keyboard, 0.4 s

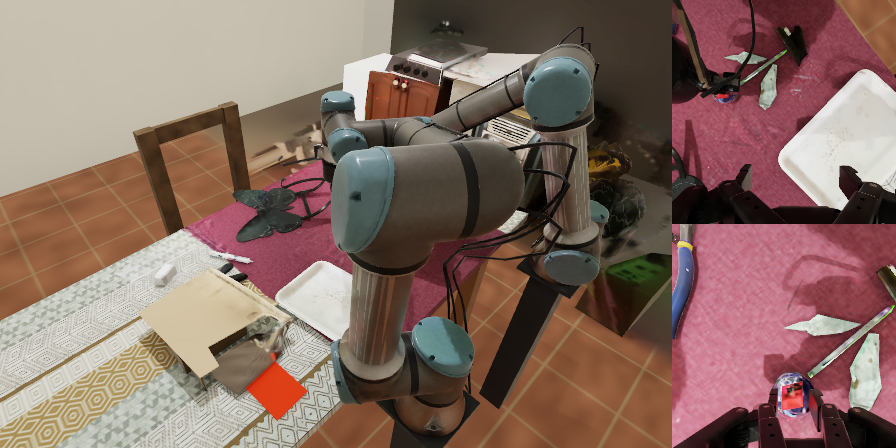R 97 822 1018, 0 100 0, 4 0 -100, 36. L 6 668 863, 0 100 0, 11 -1 -99, 88. Camera 875, 0 63 78, 100 0 0

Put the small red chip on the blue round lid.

R> r74 z40
